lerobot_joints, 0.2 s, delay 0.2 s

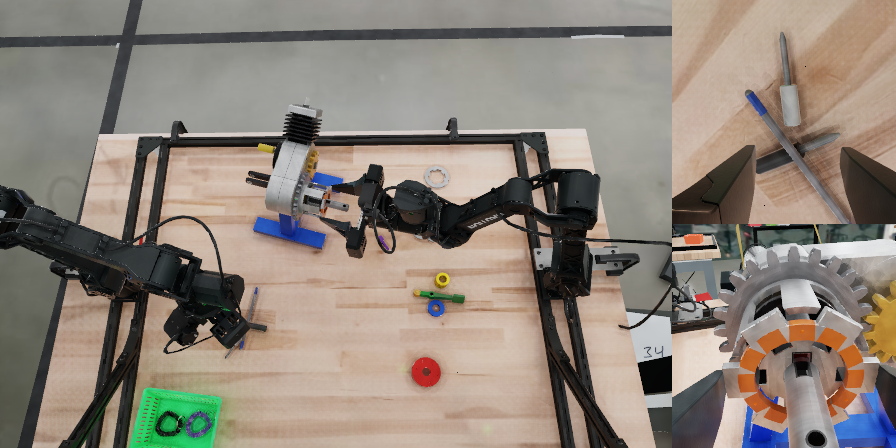R joints -15 112 44 59 1 0, 136 18 154, 28 95 -14, 96 -28 0, 69. L joints -13 75 37 -36 10 117, -86 231 71, -22 -23 -95, 64 70 -32, 39. Camera -276 -16 1053, 38 2 -92, 0 -100 -3
{"right_j1.pos": -15.0, "right_j2.pos": 111.7, "right_j3.pos": 43.6, "right_j4.pos": 59.2, "right_j5.pos": 0.8, "right_j6.pos": -0.4, "right_grip.pos": 86, "left_j1.pos": -12.9, "left_j2.pos": 75.3, "left_j3.pos": 36.5, "left_j4.pos": -35.5, "left_j5.pos": 9.9, "left_j6.pos": 117.0, "left_grip.pos": 48}

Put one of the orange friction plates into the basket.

{"right_j1.pos": -14.9, "right_j2.pos": 112.7, "right_j3.pos": 44.8, "right_j4.pos": 58.9, "right_j5.pos": 1.3, "right_j6.pos": -0.5, "right_grip.pos": 72, "left_j1.pos": -12.9, "left_j2.pos": 75.3, "left_j3.pos": 36.5, "left_j4.pos": -35.5, "left_j5.pos": 9.9, "left_j6.pos": 117.0, "left_grip.pos": 48}
